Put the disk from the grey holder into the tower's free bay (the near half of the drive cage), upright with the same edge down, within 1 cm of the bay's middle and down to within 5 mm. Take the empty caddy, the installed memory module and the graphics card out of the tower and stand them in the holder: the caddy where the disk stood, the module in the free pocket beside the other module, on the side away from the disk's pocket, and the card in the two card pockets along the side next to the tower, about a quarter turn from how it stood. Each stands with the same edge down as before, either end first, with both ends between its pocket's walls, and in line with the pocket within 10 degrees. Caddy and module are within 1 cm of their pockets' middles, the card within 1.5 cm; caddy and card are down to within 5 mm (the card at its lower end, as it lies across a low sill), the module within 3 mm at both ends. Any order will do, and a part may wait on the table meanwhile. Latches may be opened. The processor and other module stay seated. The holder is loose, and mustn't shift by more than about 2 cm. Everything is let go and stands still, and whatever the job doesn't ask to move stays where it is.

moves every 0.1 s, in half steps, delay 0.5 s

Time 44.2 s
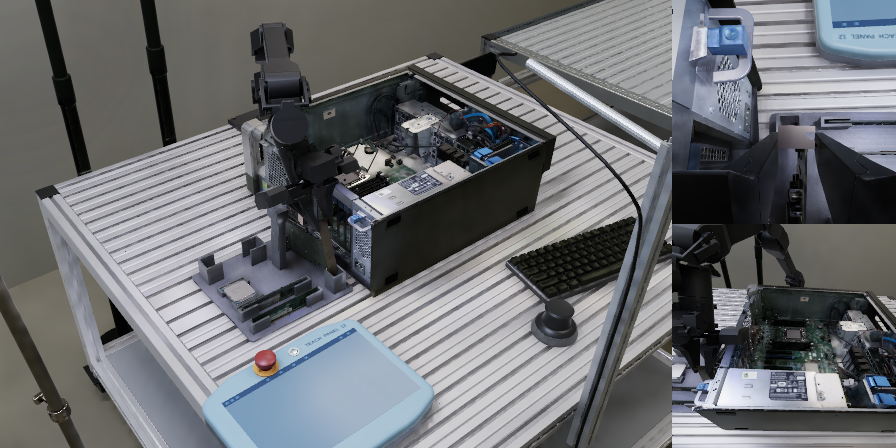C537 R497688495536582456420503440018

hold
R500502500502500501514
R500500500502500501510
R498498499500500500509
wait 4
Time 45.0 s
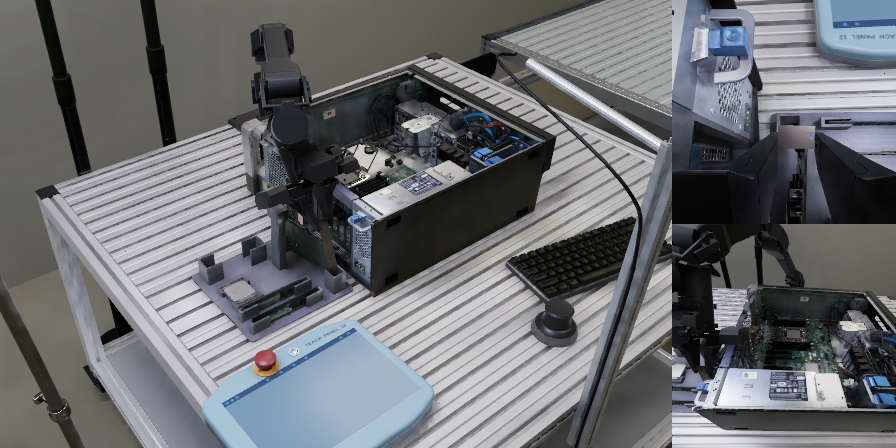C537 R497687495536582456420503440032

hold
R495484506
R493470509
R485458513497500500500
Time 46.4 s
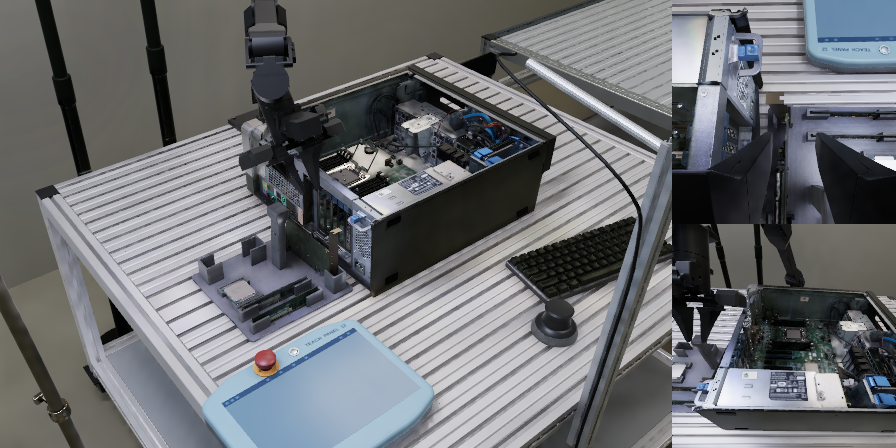C537 R490672502536581453421500439026

R517500508499502502500
R537496514
R569492528499506502500
R590486540497510500500
R605482554496514499500
R607482561494514498500
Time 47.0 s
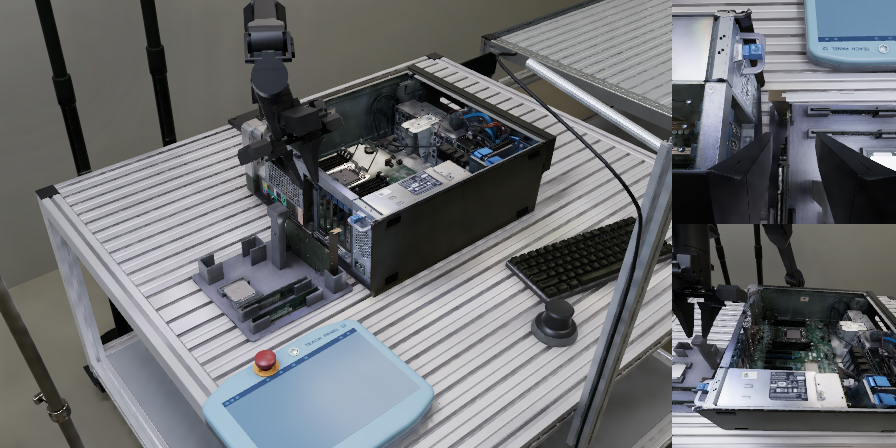C537 R491671503536581453421500439026

R607482571492514497500
R605482577492514494500
R605484574493512492500
R608486569492508491500
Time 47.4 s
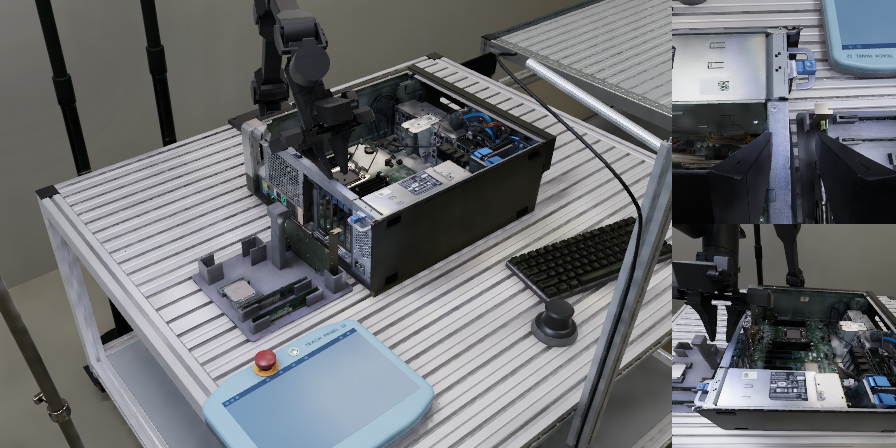C537 R508669510532580449417498444026

R614494558493502492500
R619498549495498494500
R622508542498496496500
R626514537497492498500
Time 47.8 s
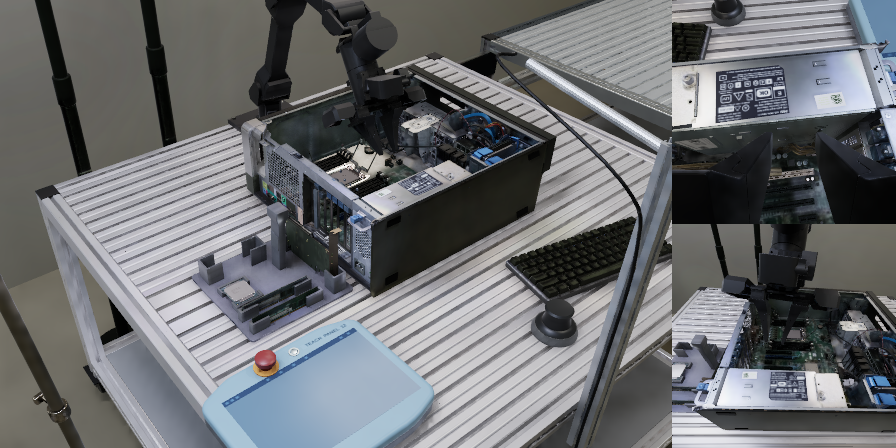C537 R530665525530576442413498452026

R619524537498490499500
R612526539500490500500
R590524537500492500500
R575520533498494499500
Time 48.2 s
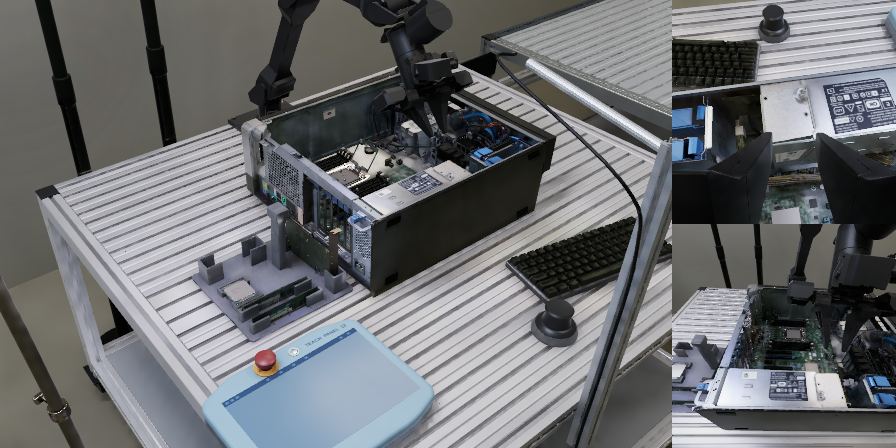C537 R554664536534572439413500451026

R552516525500494500500
R535510517
R515506509
R504502501
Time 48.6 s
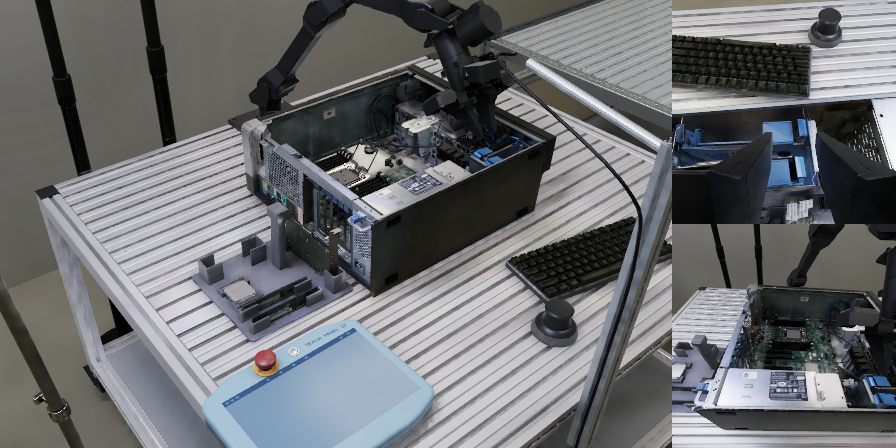C537 R576670544538572442416500445026

hold
hold
hold
hold
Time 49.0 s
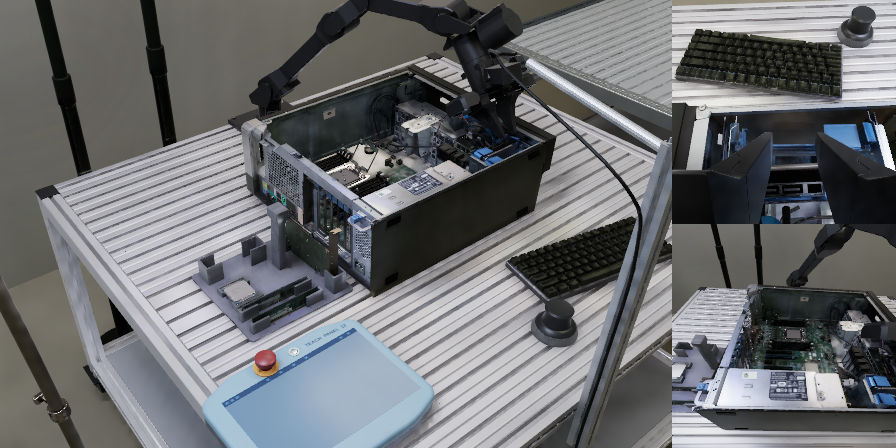C537 R584672548539572442418499443026

hold
R506514495
R510524487
R512534484
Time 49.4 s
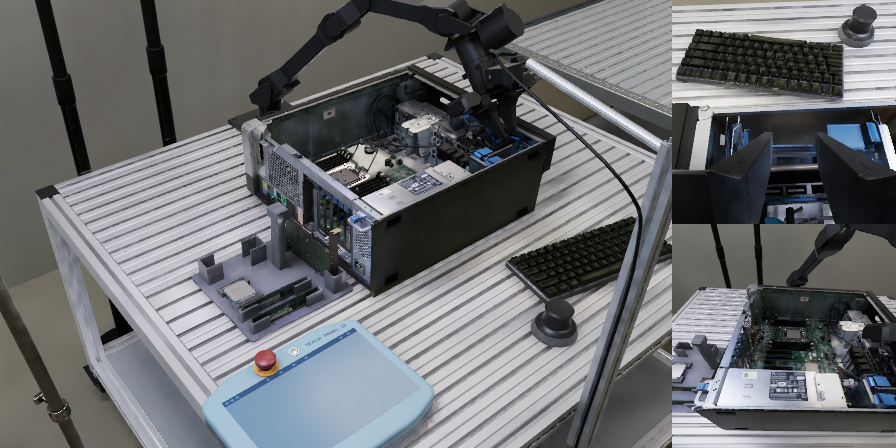C537 R584672547539572442418499443026

R511536486
R510528487498500499500
R507520488
R506516489
R506512492
R505510496
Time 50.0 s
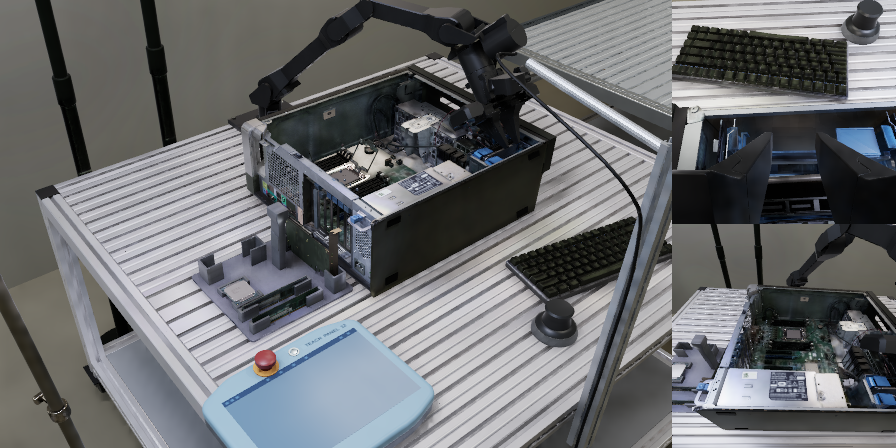C537 R586678545539571442417500444026

R503504500
hold
hold
R498500499498500499540
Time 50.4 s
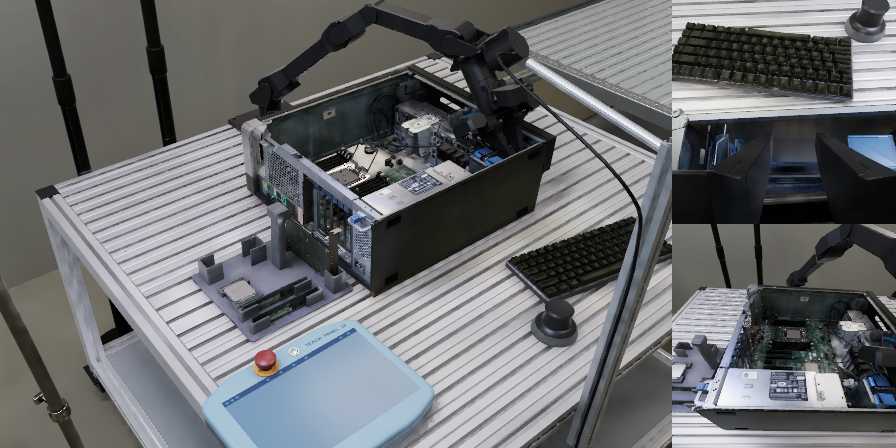C537 R587682543540571442417500444026

R500500500498500499540
R500500500500500500540
R500500500502500501540
R499502502500500500540
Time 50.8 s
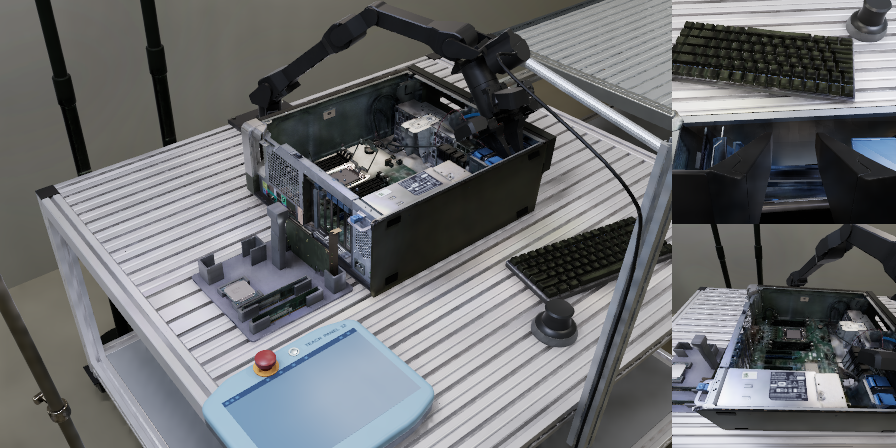C537 R587682543540571442417500443026

R500500500500500500540
R498502499500500500540
R500500500500500500540
R500502500500500500540
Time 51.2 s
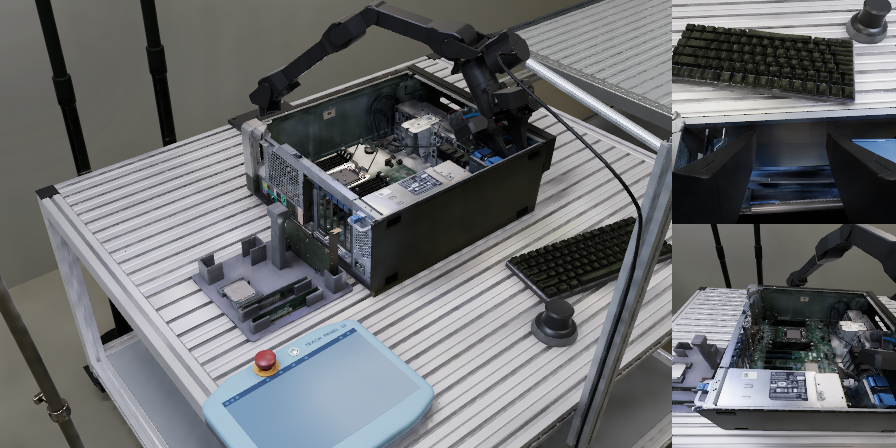C537 R588682543540571442418500443045

R502490501498500499540
R499482502498500499540
R498466503495500496540
R498458503494500495540
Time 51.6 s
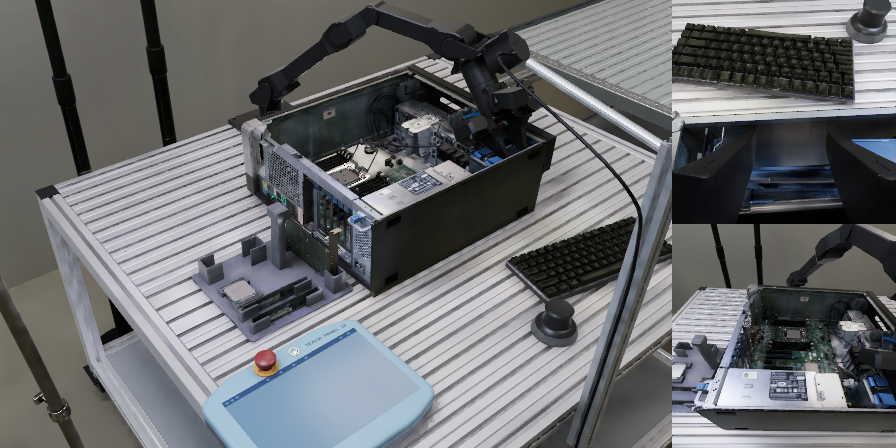C537 R588682543540570441418500443045

R495440506491500493540
R495432509489500491540
R493434509489500491540
R491432511489500491540
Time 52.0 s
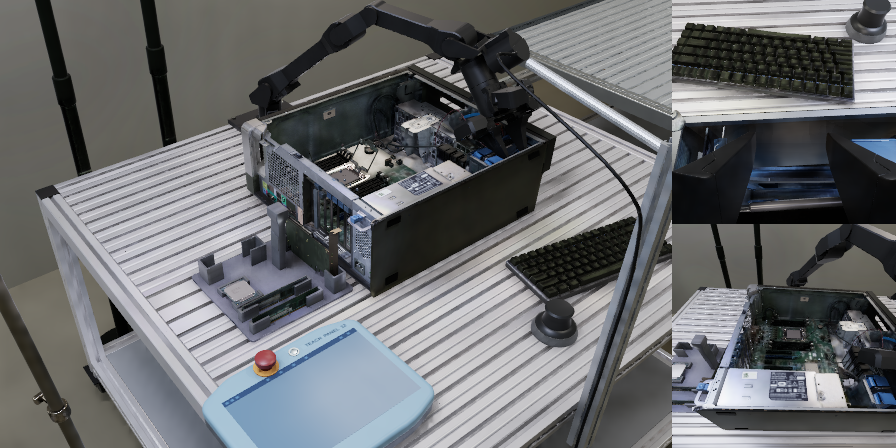C537 R587681543540571442418500443045

R490434513491500493540
R489432514491500493540
R488434516491500493540
R488436516492500494540
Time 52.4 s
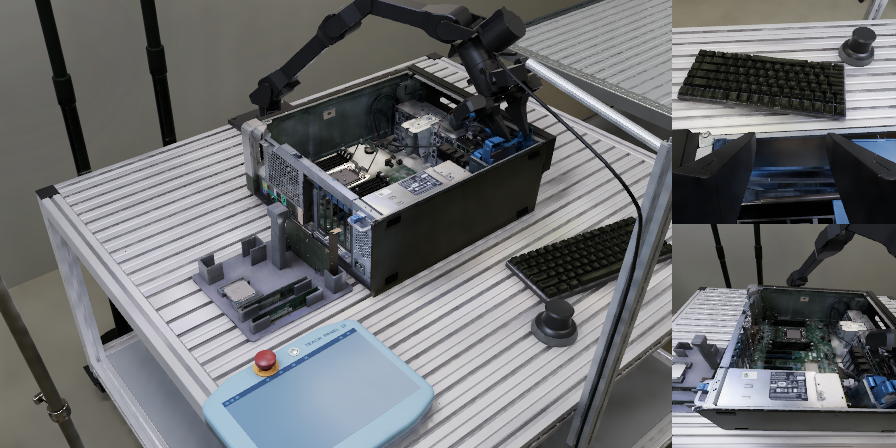C537 R587668544544564437418500443045

R486438515491500495540
R486436515491500493540
R489448514491500493540
R491458508492502494540
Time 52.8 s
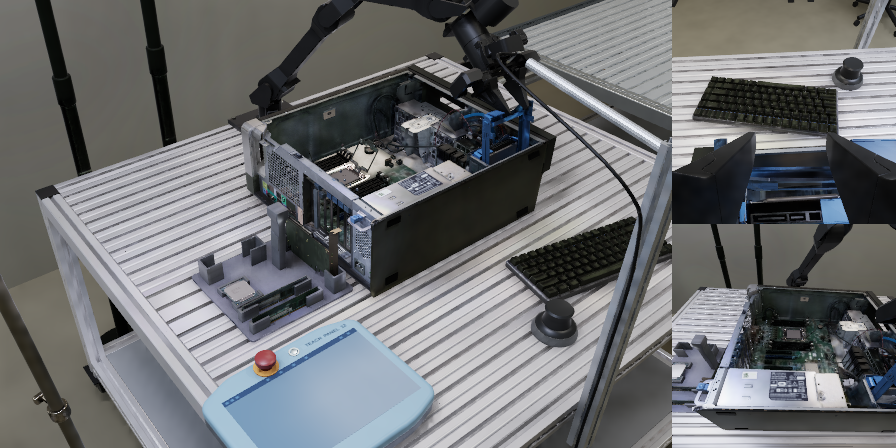C537 R585655547547557433418501443045

R496478505497502498540
R499490502498500499540
R499498502500500500540
R500502500500500500540
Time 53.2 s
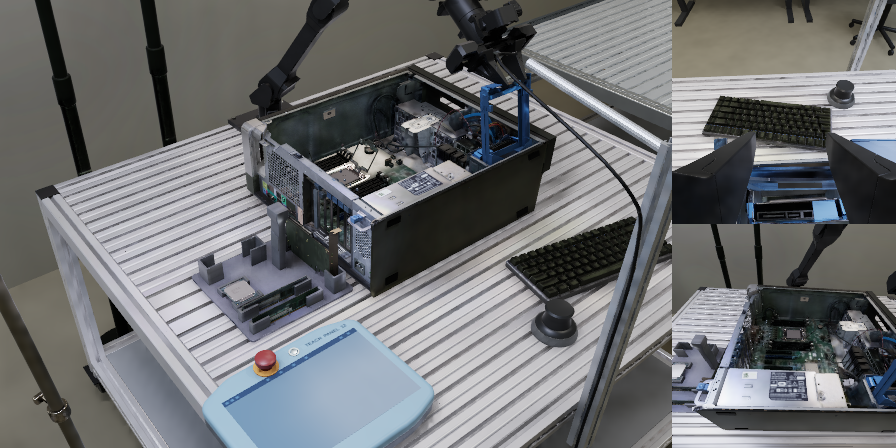C537 R583643550549551430418501443045

R500498500498500499540
R500498500500500500540
R498496499500500500540
R499496502500500500540
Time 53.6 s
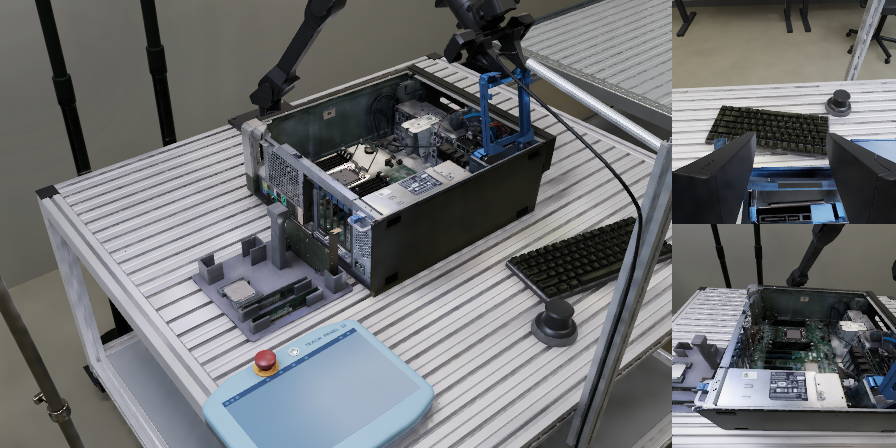C537 R582641550549550429418500443045

R500504500500500500540
R500500500500500500540
R498500499500500500540
R500500500500500500540
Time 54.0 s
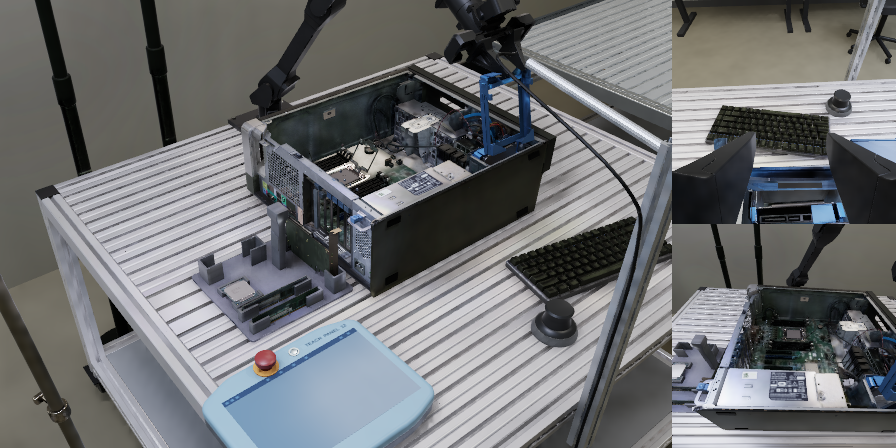C537 R582641550549550429417501444045

R500500500500500500540
R500500500500500500540
R500500500500500500540
R500500500500500500540
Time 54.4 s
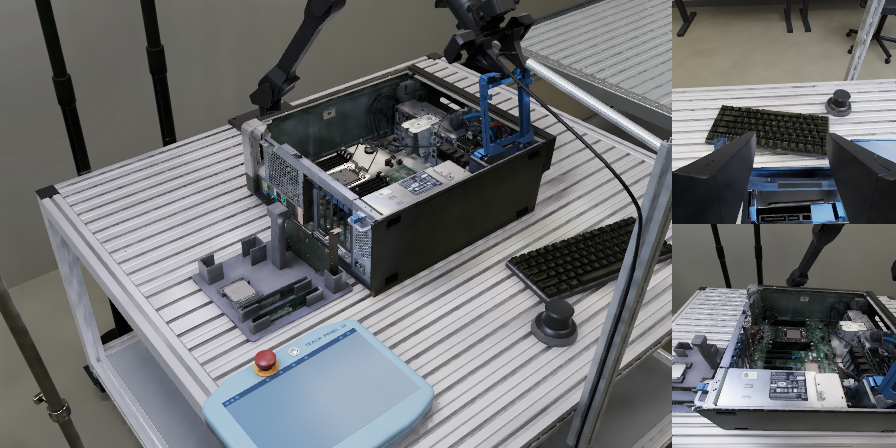C537 R582641550549550428417501444045

R480494497502500501540
R458486492503502502540
R422478480506504505540
R396476467508506506540
R385484443506510505540
R384492428505512504540
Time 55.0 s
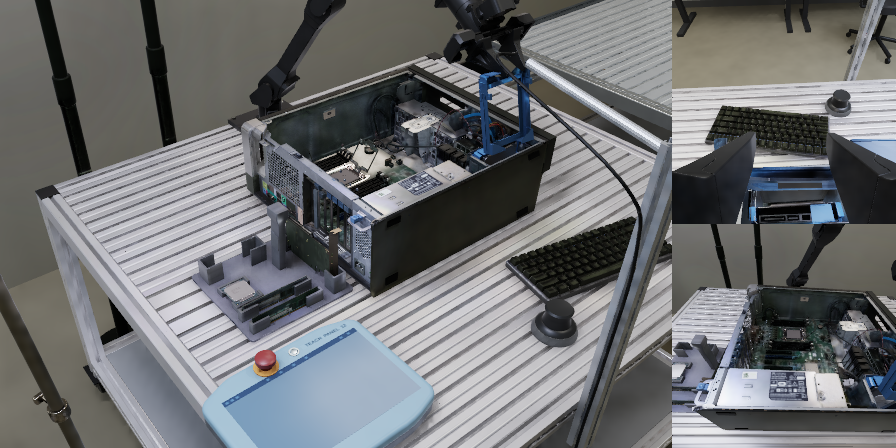C537 R581641550549550429417501444045

R381498425503512502540
R379498431503510502540
R374498440503510502540
R371496445503512502540
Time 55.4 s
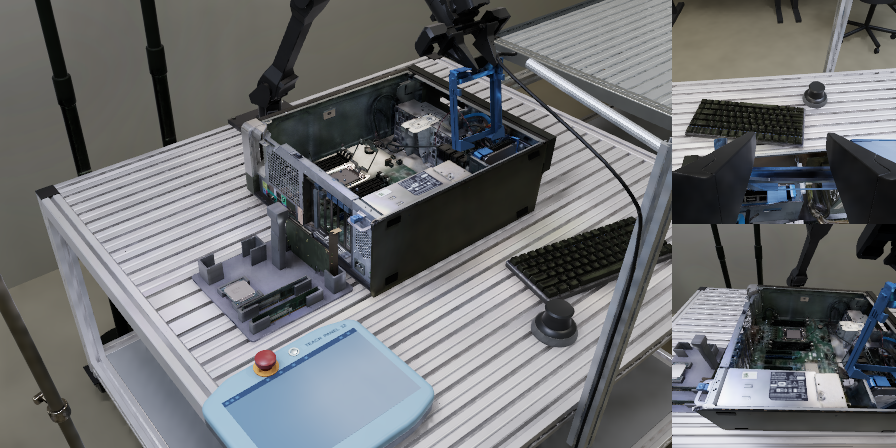C537 R562636543544555429415500447045

R366500454503512502540
R367498460503512502540
R364502463502508504540
R365504461504506505540
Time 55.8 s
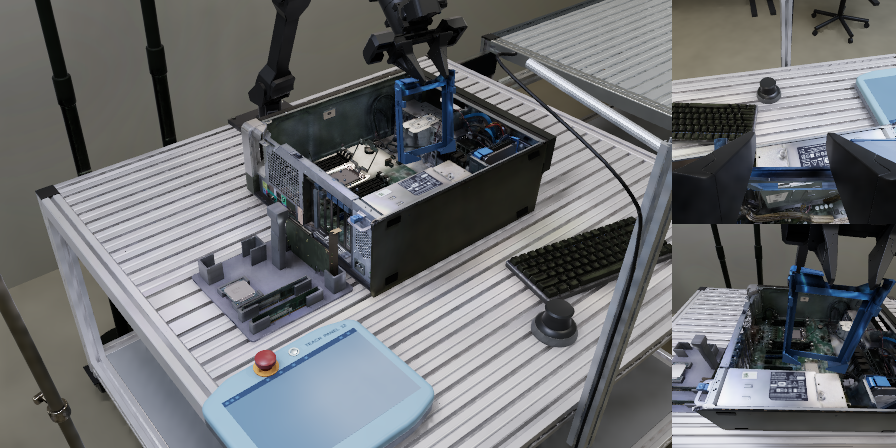C537 R537636529537557427411500455045

R365510461504500508540
R365510461504498508540
R370516462504494508540
R367518462504492508540
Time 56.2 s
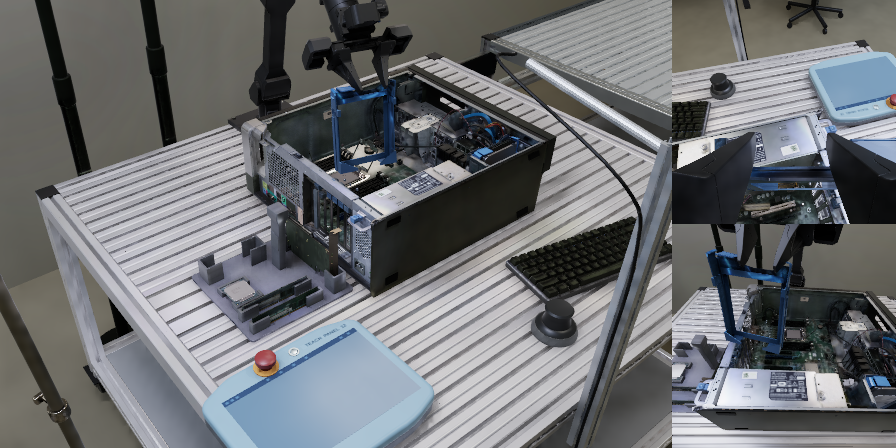C537 R510636520530560426407499462045

R372530466503488510540
R378544468504486508540
R424580471509484507540
R462612473514482508540
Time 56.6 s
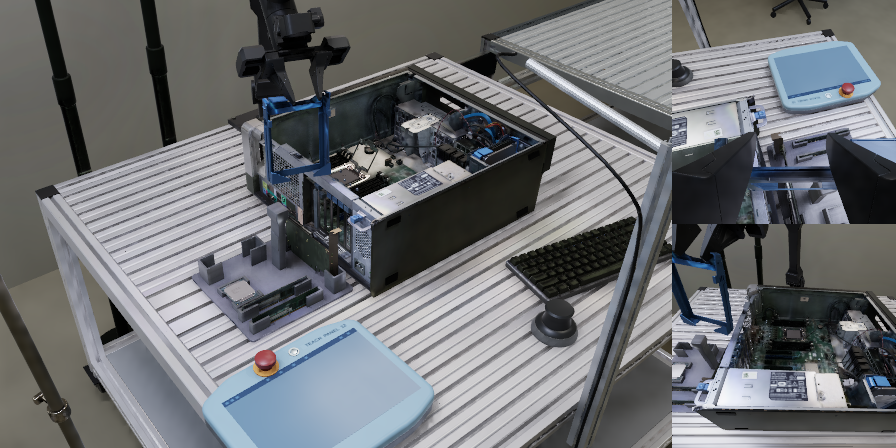C537 R482638512528563428408496461045

R502614481512482507540
R511596489512486504540
R512566494508492503540
R510544497506494502540
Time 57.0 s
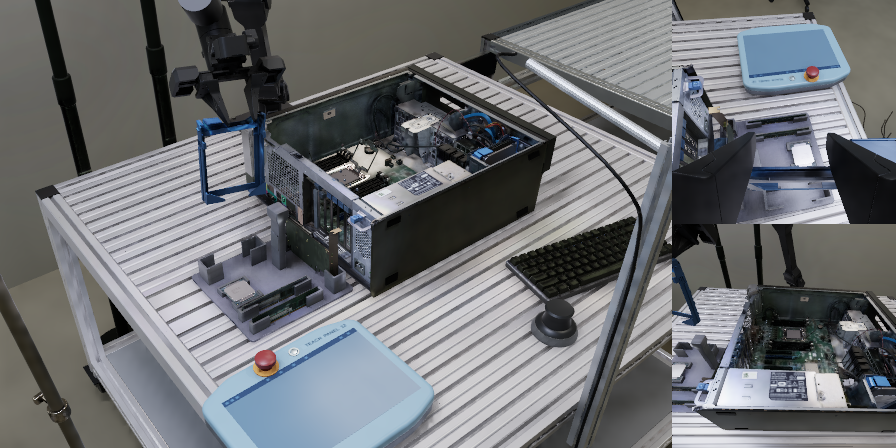C537 R459647505530568433412493453045

R506522499502496501540
R503506500500498500540
R503502500500500500540
R500498500500500500540
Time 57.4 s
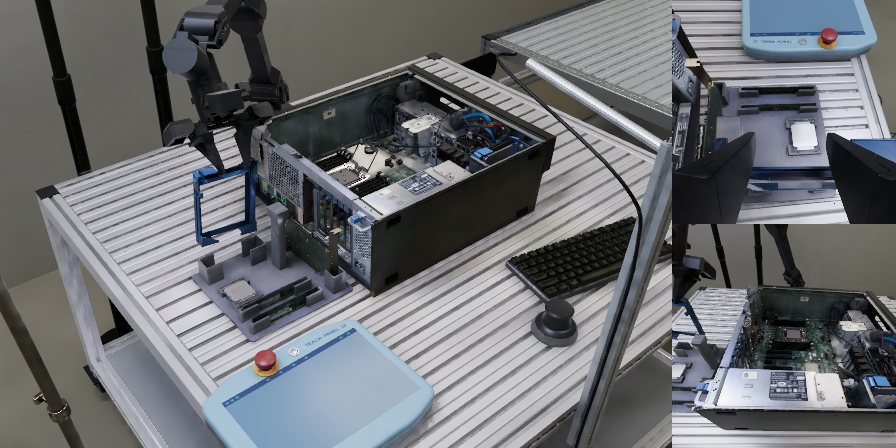C537 R460667503534574442417494444045

R500500500500500500540
R500500500500500500540
R500500500500500500540
R500498500500500500540
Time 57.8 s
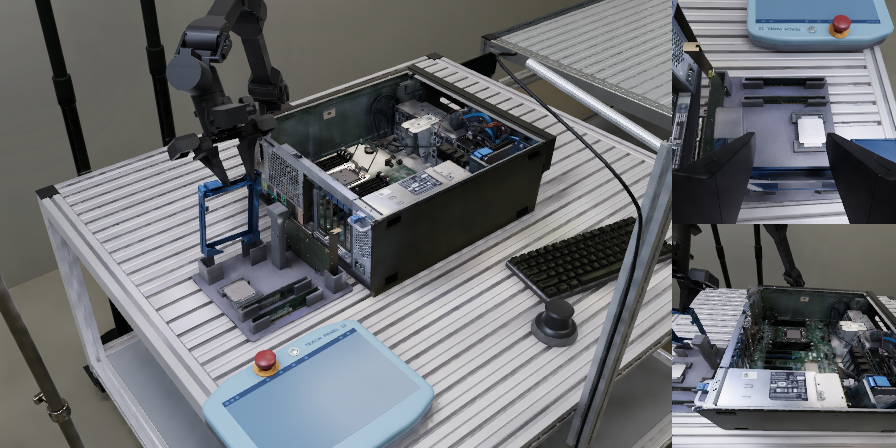C537 R460670503535575443418494443045

R500498500500500500540
R500498500500500500540
R500500500500500500540
R500502500500500500540
R500502500500500500540
R500500500500500500540
R500500500500500500540
R499508502500502500540
R498518503500502500540
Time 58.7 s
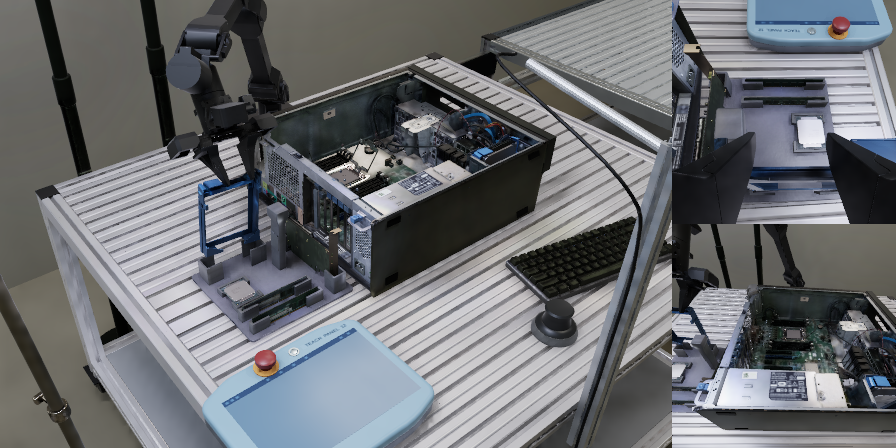C537 R460670503535575443418494443045

R500518500500502500540
R500512500500500500540
R501506498498500499540
R502508501500500500540
R503510500500500500540
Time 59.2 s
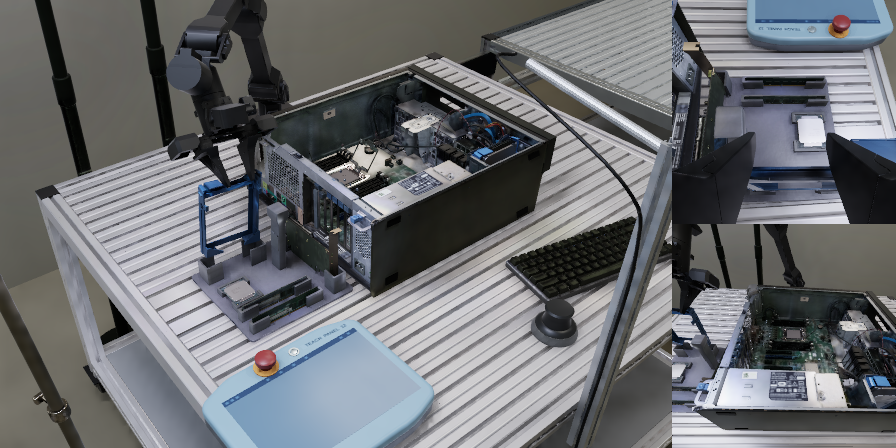C537 R460672503534575443418494443045

R502510501500500500540
R501510498500500500540
R501508498500500500540
R500506500500500500540
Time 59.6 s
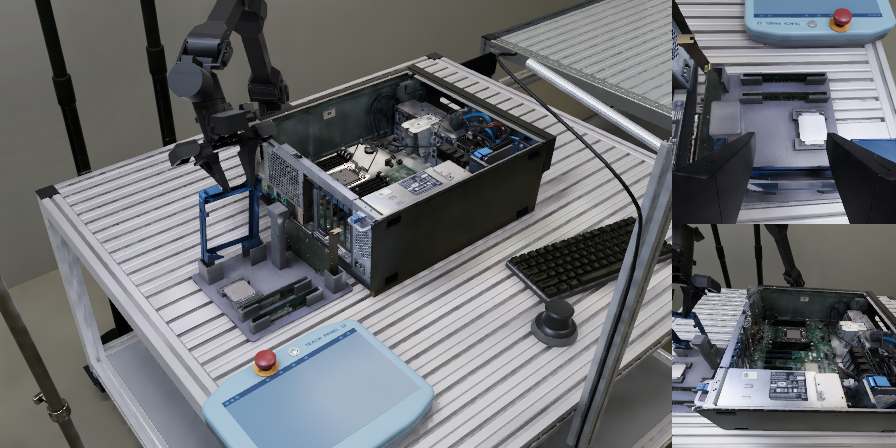C537 R460674503534575443418494443045

R502504501500500500540
R503502500500500500540
R500498500500500500540
R500498500500500500540
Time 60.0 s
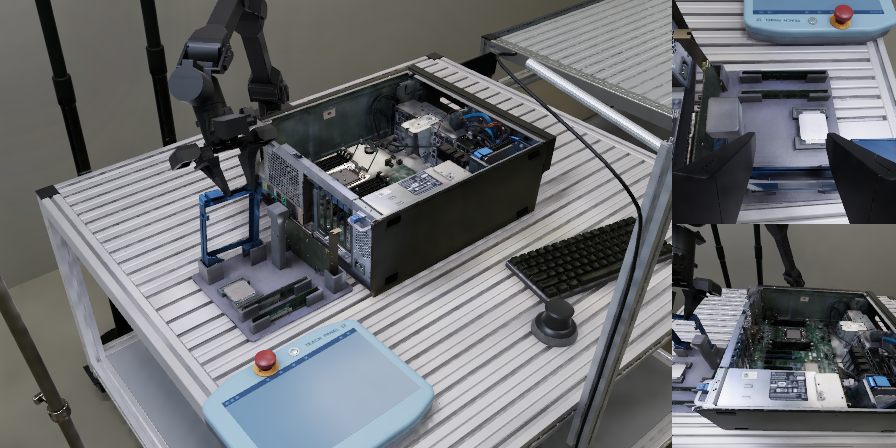C537 R460676503534575443418494444046

R500498500499500502540
R502500501500498500540
R500500500500500500540
R501498498500500500540
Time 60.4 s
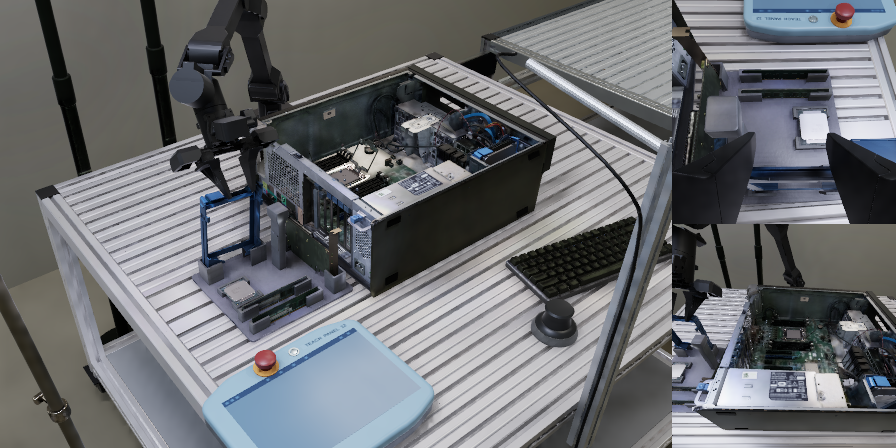C537 R460676503534575443418494444046

R500502500500500500540
R499502502500500500540
R499500502500500500540
R500498500500500500540
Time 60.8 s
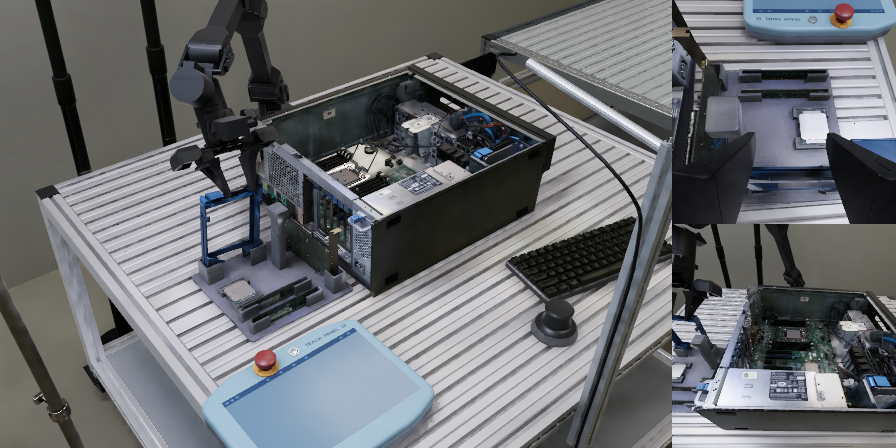C537 R461676503534575443418494443046

R501498498500500500540
R501500498500500500540
R500502500500500500540
R500502500500500500540
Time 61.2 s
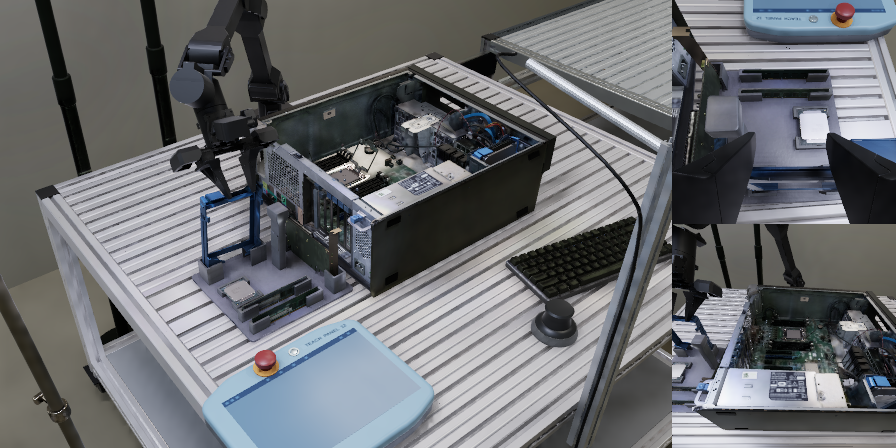C537 R461676503534575443418494444046

R499502502500500500540
R500500500500500500540
R502500501500500500540
R500512500500500500540
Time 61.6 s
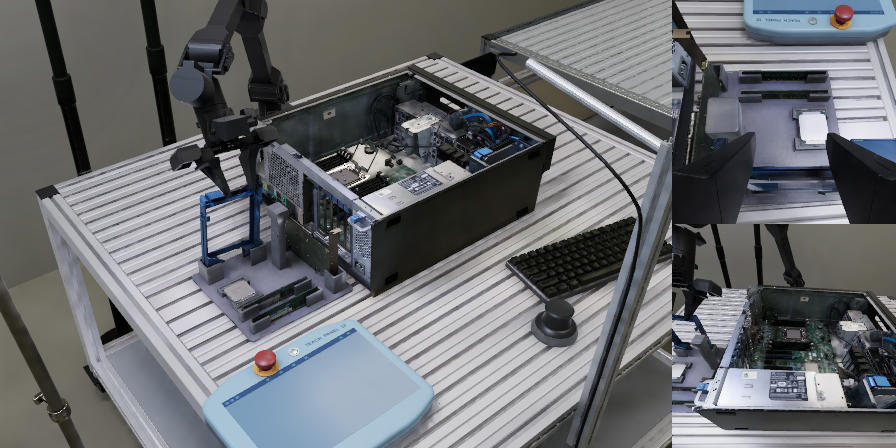C537 R461676503534575443418494444046

R498526499500500500540
R497528498500500500540
R498524499500500500540
R498520499500500500540
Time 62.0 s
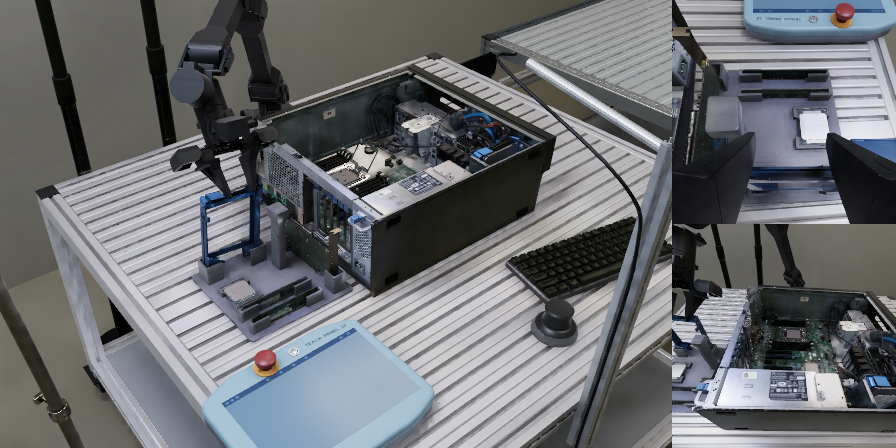C537 R461676503534575443418494443046

R500514500500500500540
R500510500500500500540
R500504500500500500540
R500500500500500500540
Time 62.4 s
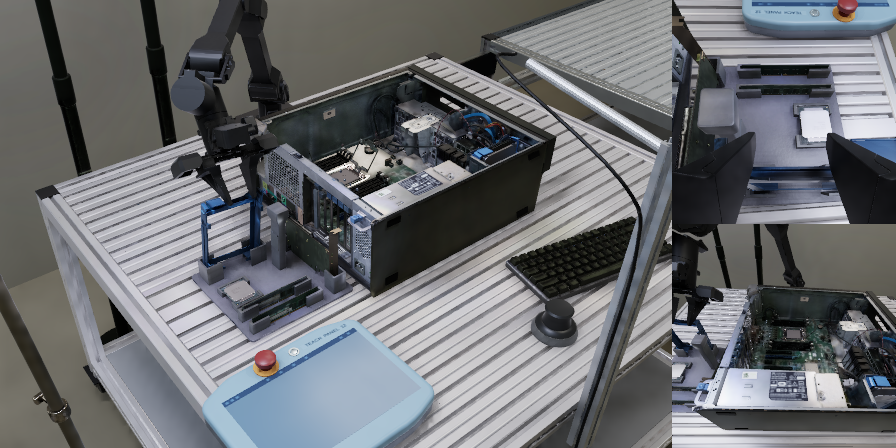C537 R460681503534575443418494444046

R502502501500500500540
R499500502500500500540
R499502502500500500482
R498500499500500500482
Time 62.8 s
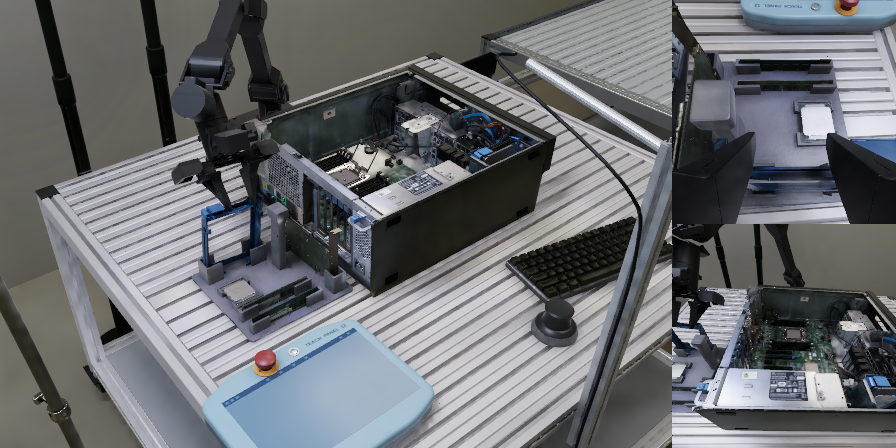C537 R460683503534574443418494444046

R500502500500500500485
R500500500500500500505
hold
hold
